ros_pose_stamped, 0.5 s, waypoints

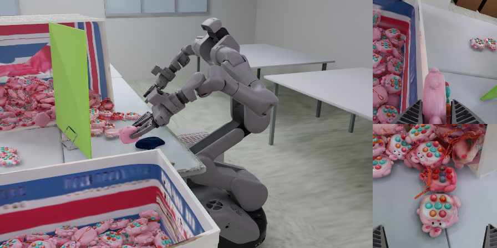R 269 -413 127, 67 -12 -73, -17 -99 0, 119. L 523 386 227, 74 -31 -60, -11 -93 35, 33. Base. Camera 794 1738 760, -33 -88 -34, -94 35 0
right_pose: {position: {x: 0.2692, y: -0.4134, z: 0.1268}, orientation: {x: 0.927, y: -0.080, z: 0.366, w: 0.031}}
right_gripper: {position: 0.1187}
left_pose: {position: {x: 0.5228, y: 0.3856, z: 0.2272}, orientation: {x: 0.893, y: 0.023, z: 0.410, w: 0.183}}
left_gripper: {position: 0.0330}
base: {forward: 0.0000, left: 0.0000, turn_left: 0.000}

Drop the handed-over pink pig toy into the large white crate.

right_pose: {position: {x: 0.2696, y: -0.4145, z: 0.1270}, orientation: {x: 0.926, y: -0.081, z: 0.367, w: 0.032}}
right_gripper: {position: 0.1197}
left_pose: {position: {x: 0.5450, y: 0.4878, z: 0.1735}, orientation: {x: 0.880, y: 0.068, z: 0.455, w: 0.116}}
left_gripper: {position: 0.0000}
